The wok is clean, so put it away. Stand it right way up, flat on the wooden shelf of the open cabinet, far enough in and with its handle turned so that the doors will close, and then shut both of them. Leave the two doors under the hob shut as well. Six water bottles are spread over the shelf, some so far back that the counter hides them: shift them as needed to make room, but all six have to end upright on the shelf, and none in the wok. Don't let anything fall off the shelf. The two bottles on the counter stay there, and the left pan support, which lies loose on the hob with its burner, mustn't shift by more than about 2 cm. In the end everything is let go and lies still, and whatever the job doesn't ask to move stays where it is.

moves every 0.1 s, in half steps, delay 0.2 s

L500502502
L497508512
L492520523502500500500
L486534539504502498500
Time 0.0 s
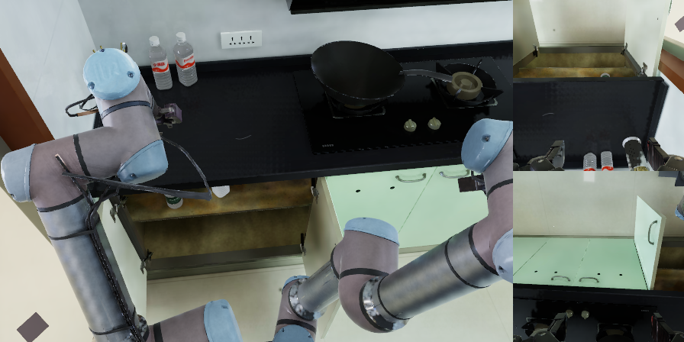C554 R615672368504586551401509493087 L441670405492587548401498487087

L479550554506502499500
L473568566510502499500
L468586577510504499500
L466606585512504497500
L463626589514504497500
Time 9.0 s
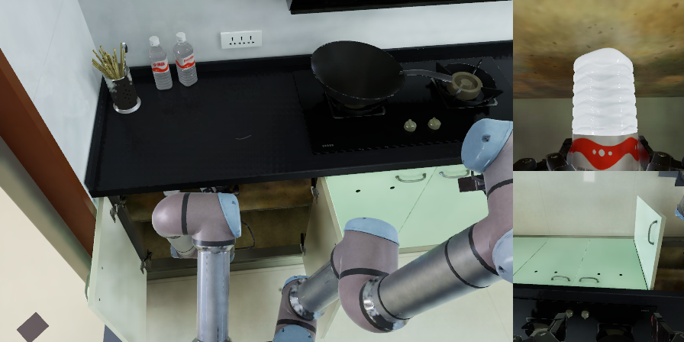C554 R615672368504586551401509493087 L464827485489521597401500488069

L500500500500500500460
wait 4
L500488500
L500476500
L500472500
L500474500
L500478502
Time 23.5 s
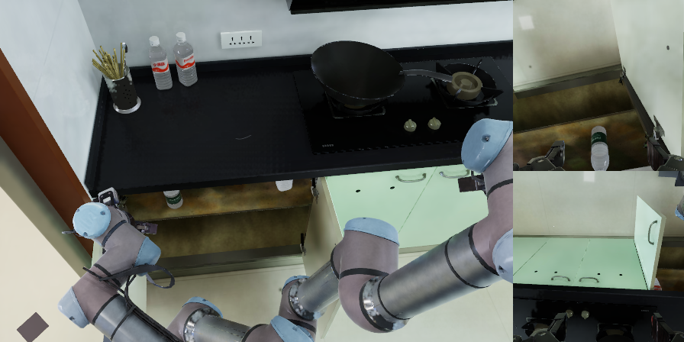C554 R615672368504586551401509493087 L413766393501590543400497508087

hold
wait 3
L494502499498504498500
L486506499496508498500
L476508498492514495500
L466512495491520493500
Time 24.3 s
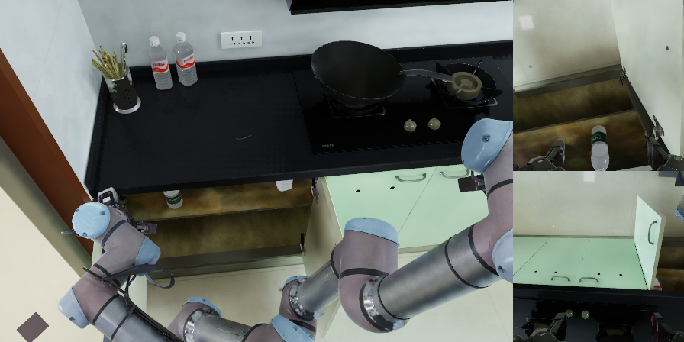C554 R615672368504586551401509493087 L413765393502590543400498509087

L456516494489526491500
L447518491487532489500
L439520488489536485500
L431520485490542481500
L426520481492546477500
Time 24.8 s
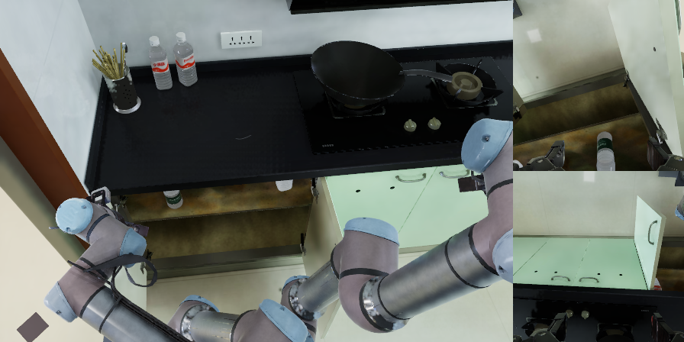C554 R615672368504586551401509493087 L408767392509592538402502520087

L420520476496548476500
L414520473501550472500
L411518469507550471500
L409516465513550467500
L407514461519550466500
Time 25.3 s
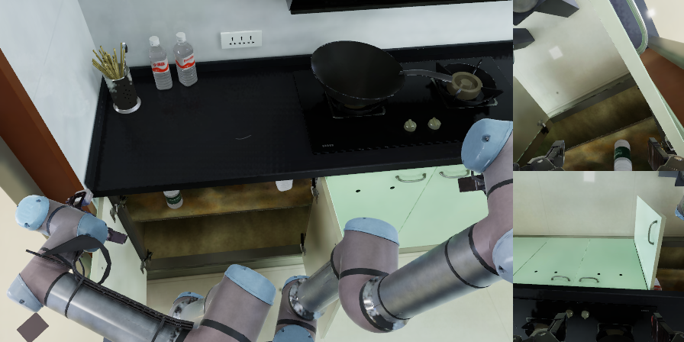C554 R615672368504586551401509493087 L397770389528591530410514542087

L406512459526548464500
L406512457532546465500
L404510452538544466500
L406508451542540466500
L408508451545536468500
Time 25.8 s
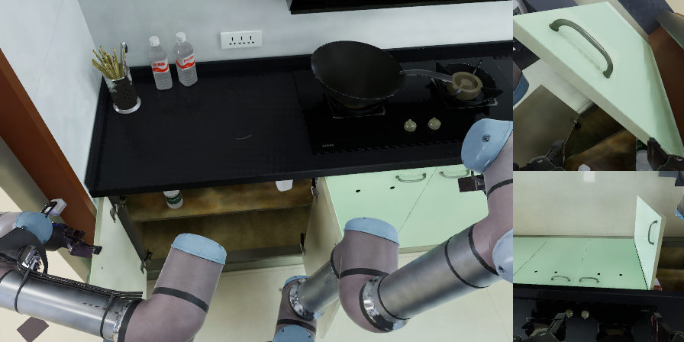C554 R615672368504586551401509493087 L383772384551581529428522565087

L413506449547530470500
L417506450547526472500
L422504452547520476500
L428504455544516478500
L438504460540512482500
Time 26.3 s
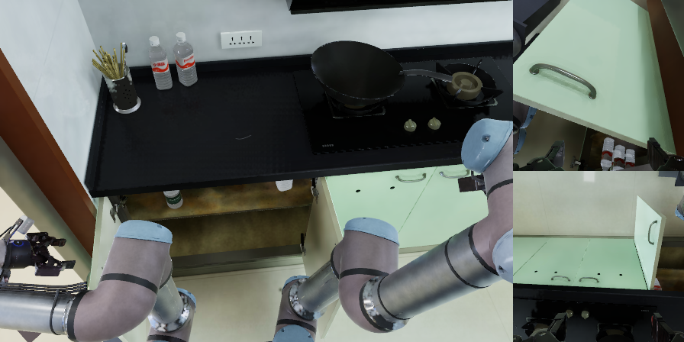C554 R615672368504586551401509493087 L369772376569564534445516582087

L447504465536510485500
L457502470529508489500
L468502479521504492500
L479502486515502495500
L489502493508502497500
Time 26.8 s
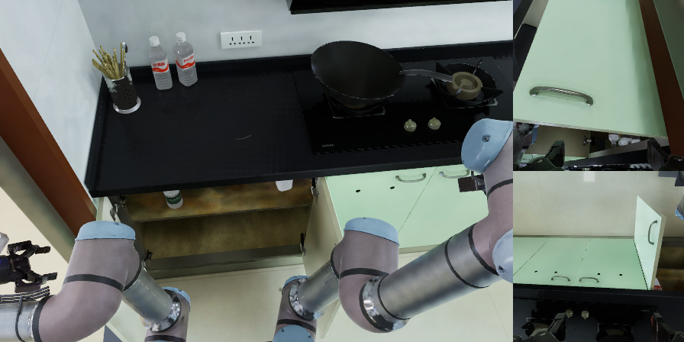C554 R615672368504586551401509493087 L360773370576550541451503587087

L494502495
hold
hold
hold
hold
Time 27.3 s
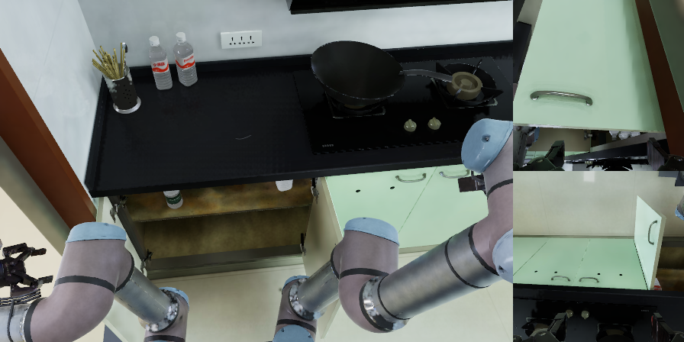C554 R615672368504586551401509493087 L359773369578547542452500588087

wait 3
R507506509504500504500
R525522535514498517500
R551548573526496539500
R579580620542494562500
R598612668552496587500
R608644710558500608500
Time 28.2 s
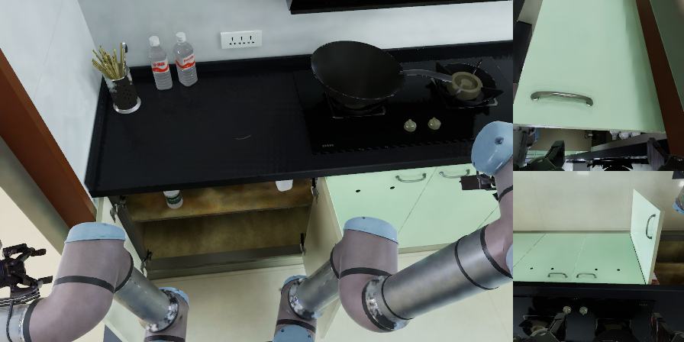C554 R618675372498583556400502492087 L358773369578546542452500588087

R583620673543500591500
R579642695540504600500
R568664708532508608500
R550634668524506587500
R541654679517510592500
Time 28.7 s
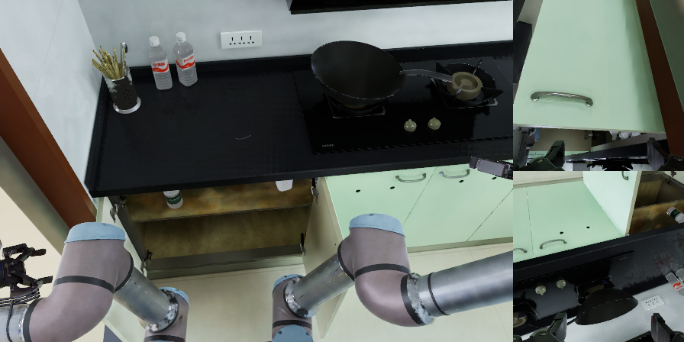C554 R632693398463556574410459486087 L358773369578547542452500588087

R527662675511510592500
R518662667506512587500
R509638637503510573500
R503598595501506550500
R500562558499504530500
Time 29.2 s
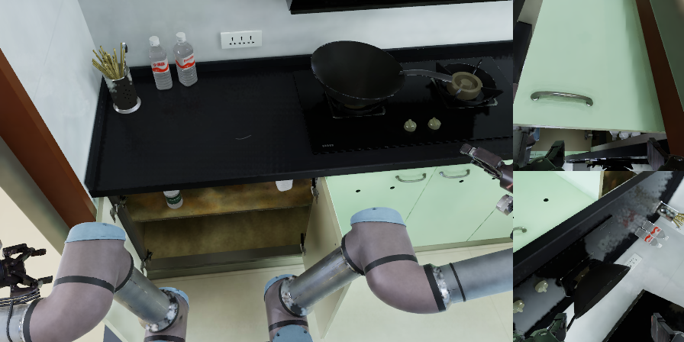C554 R638716425447526581438423485087 L358773369578547542452500588087

R499534530500502516500
R500518516499500508500
R499510508
R500506504
hold
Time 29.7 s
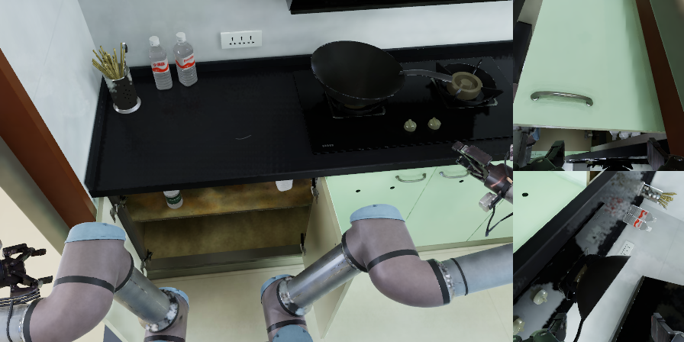C554 R638725434445517582452414486087 L358773369578547542452500588087

hold
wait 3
R501498506500502500500
R503498528502506504500
R508496563503514510500
R512494604506522519500
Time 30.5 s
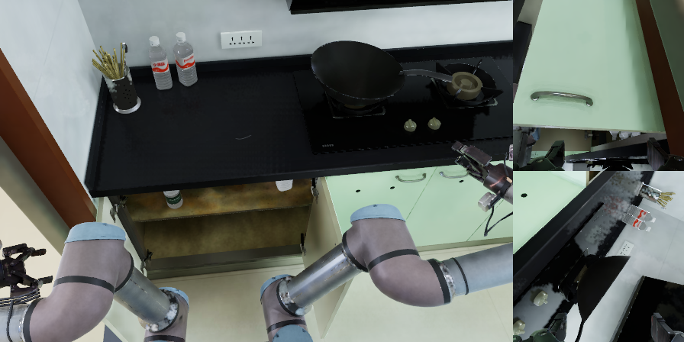C554 R638726435445517582453413486087 L358773369578547542452500588087

R516494640507530527500
R519494673509536535500
R521498695508542541500
R520502709509546547500
R519508713509548551500
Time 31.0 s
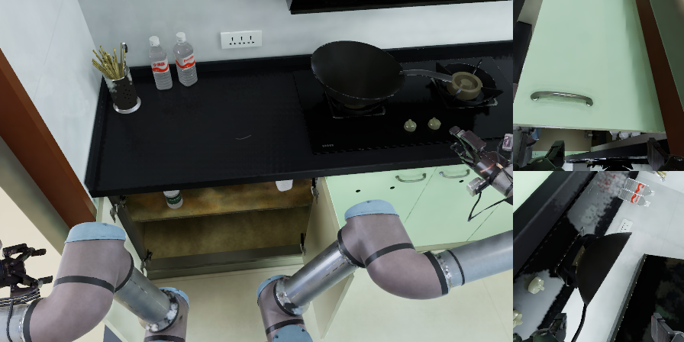C554 R640725451454509588461409488087 L358773369578547542452500588087

R516512709511548553500
R513520698509548553500
R508524680509546551500
R504528659507542547500
R503530633506536541500
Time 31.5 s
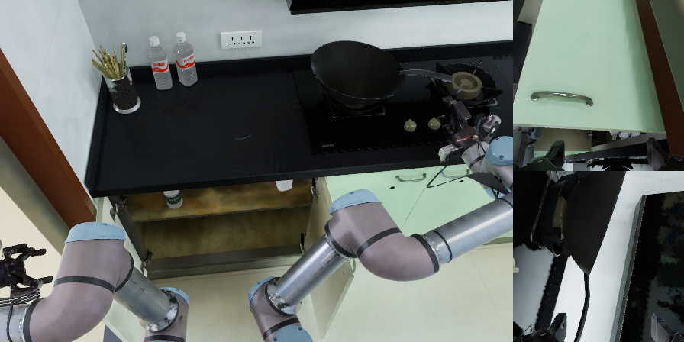C554 R643726483476495597483402491087 L358773369578547542452500588087

R500528606507530535500
R499522576504522524500
R499514548502514516500
R499508526501508510500
R501504512502504504500
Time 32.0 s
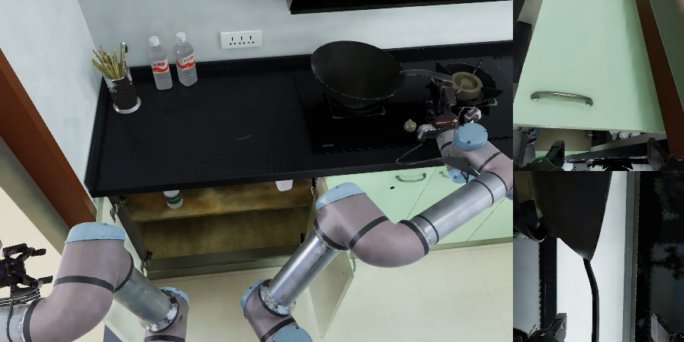C554 R643730502496489599502401489087 L358773369578547542452500588087

R499502506
hold
hold
hold
hold
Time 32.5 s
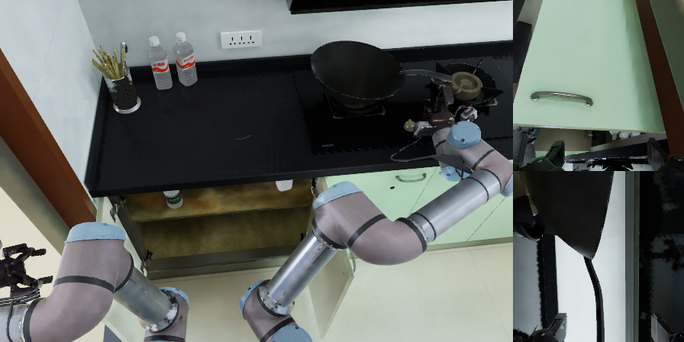C554 R643731505499488599505401488087 L358773369578547542452500588087

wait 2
R503496508
R507494535
R511492569
R512498602
R508502621
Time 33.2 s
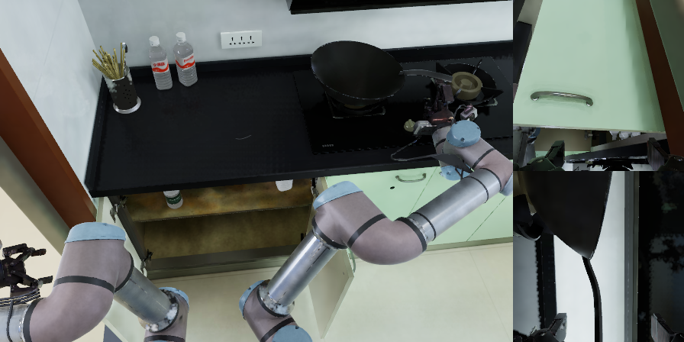C554 R643730506499488599504401488087 L358773369578547542452500588087

R502508623
R498510602
R495510570
R496510542
R498508522
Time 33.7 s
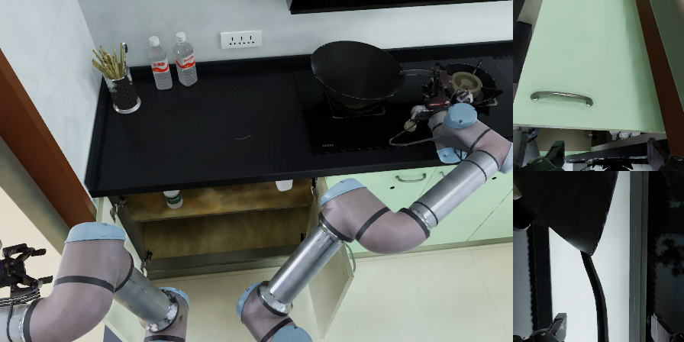C554 R644730522499488599504401488087 L358773369578547542452500588087

R501506512
R501504506
R502504504
R502504502
hold
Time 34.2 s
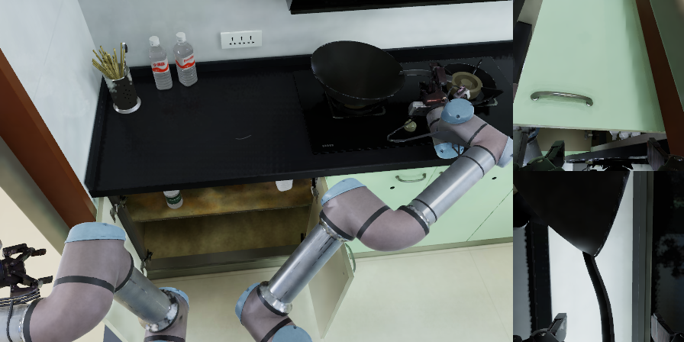C554 R644731526499488599504401488087 L358773369578547542452500588087

hold
hold
hold
hold
R500500500500500500460
R500500500500500500460
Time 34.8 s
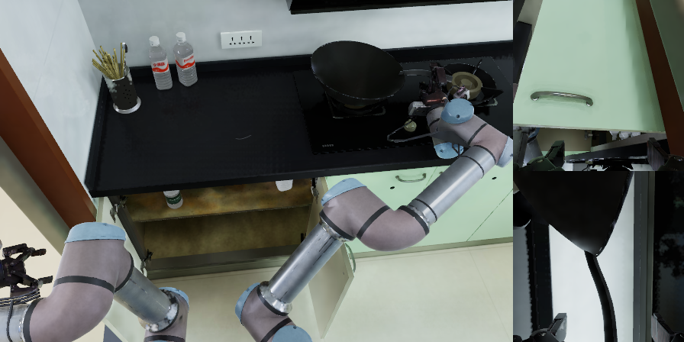C554 R644731526499488599505401488087 L358773369578547542452500588087

R500500500500500500460
hold
R500500500500500500460
R500500500500500500460
R500500500500500500460
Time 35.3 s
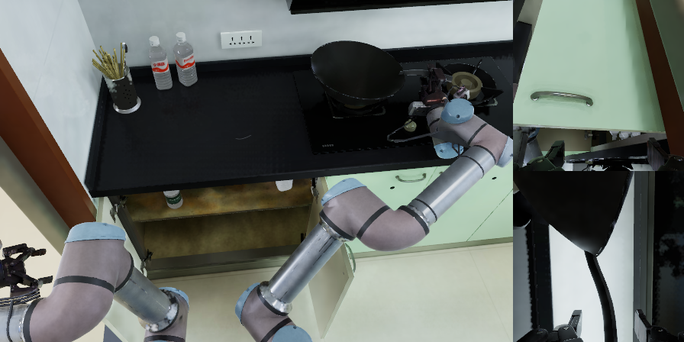C554 R644731526499488599505401488053 L358773369578547542452500588087

R500500500500500500460
R500500500500500500462
R500500500500500500477
R500500500500500500484
R500500500500500500484
